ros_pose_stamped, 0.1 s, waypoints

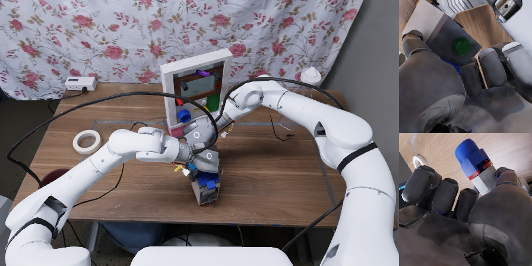R 511 25 156, 31 13 -94, 31 -95 -2, 37, tips -41 -144 234, -38 -193 236, -13 -144 135, 8 -147 132, 29 -154 129. L 404 -8 164, 31 11 -94, 33 -94 0, 73, tips -69 125 226, -71 213 225, -25 147 126, -5 153 128, 13 161 121. Camera -9 17 968, 59 -1 -81, 1 -100 2
right_pose: {position: {x: 0.5110, y: 0.0250, z: 0.1555}, orientation: {x: -0.973, y: -0.155, z: -0.166, w: 0.039}}
right_gripper: {position: 0.0372}
right_thumb: {thumb_x: -0.0411, thumb_y: -0.1445, thumb_z: 0.2337}
right_index: {index_x: -0.0383, index_y: -0.1927, index_z: 0.2356}
right_middle: {middle_x: -0.0127, middle_y: -0.1435, middle_z: 0.1346}
right_ring: {ring_x: 0.0078, ring_y: -0.1470, ring_z: 0.1317}
right_little: {little_x: 0.0286, little_y: -0.1537, little_z: 0.1289}
left_pose: {position: {x: 0.4036, y: -0.0077, z: 0.1642}, orientation: {x: -0.972, y: -0.166, z: -0.167, w: 0.029}}
left_gripper: {position: 0.0728}
left_thumb: {thumb_x: -0.0690, thumb_y: 0.1246, thumb_z: 0.2257}
left_index: {index_x: -0.0707, index_y: 0.2129, index_z: 0.2254}
left_middle: {middle_x: -0.0249, middle_y: 0.1473, middle_z: 0.1260}
left_ring: {ring_x: -0.0051, ring_y: 0.1535, ring_z: 0.1281}
left_little: {little_x: 0.0128, little_y: 0.1608, little_z: 0.1205}

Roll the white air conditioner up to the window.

right_pose: {position: {x: 0.5111, y: 0.0250, z: 0.1507}, orientation: {x: -0.973, y: -0.155, z: -0.166, w: 0.039}}
right_gripper: {position: 0.0000}
right_thumb: {thumb_x: -0.0412, thumb_y: -0.1441, thumb_z: 0.2337}
right_index: {index_x: -0.0380, index_y: -0.1920, index_z: 0.2355}
right_middle: {middle_x: -0.0127, middle_y: -0.1436, middle_z: 0.1345}
left_pose: {position: {x: 0.4035, y: -0.0076, z: 0.1642}, orientation: {x: -0.971, y: -0.169, z: -0.165, w: 0.031}}
left_gripper: {position: 0.0290}
left_thumb: {thumb_x: -0.0688, thumb_y: 0.1250, thumb_z: 0.2257}
